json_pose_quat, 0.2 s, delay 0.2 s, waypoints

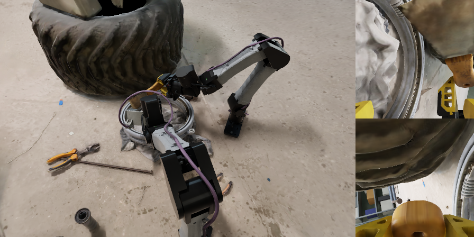R 351 -219 184, 93 -19 -31, -30 10 -95, 35. L 324 -74 171, 50 -72 -48, 21 -44 87, 69. Camera 8 420 799, 25 -60 -76, -92 -38 0
{"right": {"position": [0.351, -0.219, 0.184], "rotation": [0.379, -0.500, 0.637, -0.448], "gripper": 0.035}, "left": {"position": [0.324, -0.074, 0.171], "rotation": [0.480, 0.830, 0.226, 0.174], "gripper": 0.069}}

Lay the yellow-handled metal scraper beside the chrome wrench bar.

{"right": {"rotation": [0.378, -0.502, 0.636, -0.448], "gripper": 0.000}, "left": {"position": [0.339, -0.105, 0.199], "rotation": [0.533, 0.753, 0.322, 0.212], "gripper": 0.070}}
